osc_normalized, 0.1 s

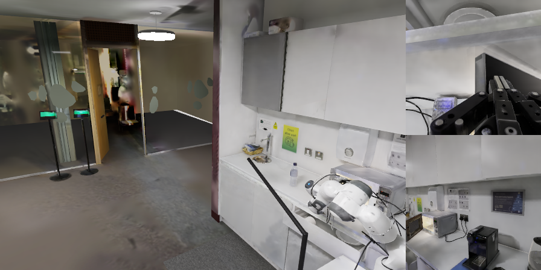R 464 -244 69, -13 -69 -71, 98 -18 -1, 0. Camera -409 1308 1060, 84 -47 -27, -49 -87 0

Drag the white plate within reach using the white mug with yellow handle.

[0.039, 0.038, -0.001, 0.060, -0.011, 0.018, 1.00]
